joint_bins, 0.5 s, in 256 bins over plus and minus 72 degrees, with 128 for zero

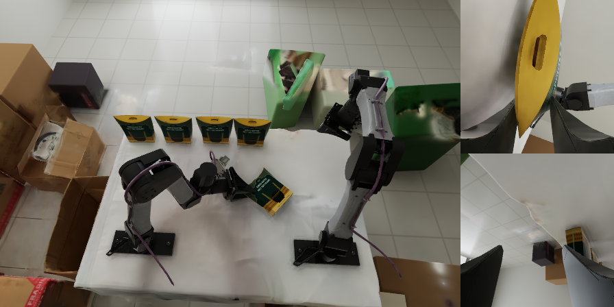R joints -8 115 110 -80 -7 113, 419 -317 159, 11 10 -99, -86 52 -4, 64. L joints -48 109 26 63 24 -83, 190 -50 47, 28 -90 -32, 12 -30 95, 32. Camera -197 -6 959, 51 3 -86, 5 -100 -1

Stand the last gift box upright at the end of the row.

128 128 129 127 128 128 189 128 105 131 101 127 128 82
